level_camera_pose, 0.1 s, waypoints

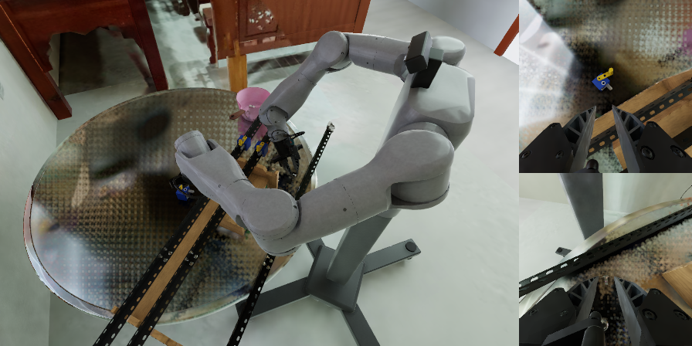R 137 924 734, 35 79 -50, -82 0 -57, 24. L -231 797 582, -28 92 27, 81 7 58, 25. Camera 940, 0 78 62, 100 0 0
R534731434535579450418500443024 L442699395472592527581507558025

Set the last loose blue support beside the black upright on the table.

R534731434535580450418500442024 L440704404465590527567504574026
